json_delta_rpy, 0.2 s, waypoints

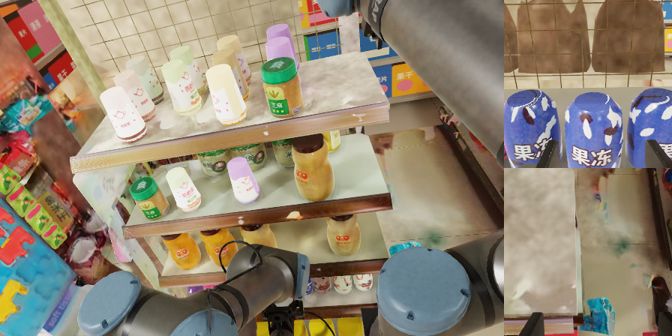R 378 -309 937, 47 -1 -88, 0 -100 2, 88. L 375 74 80, 96 2 -27, 2 -100 0, 70. Camera -287 -150 1231, 75 22 -62, 8 -97 -24

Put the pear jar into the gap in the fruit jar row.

{"left": {"position": {"x": -10.1, "y": -12.2, "z": -0.7}, "rotation": {"roll": 0.3, "pitch": -1.9, "yaw": -1.9}, "grip": 1.00}}
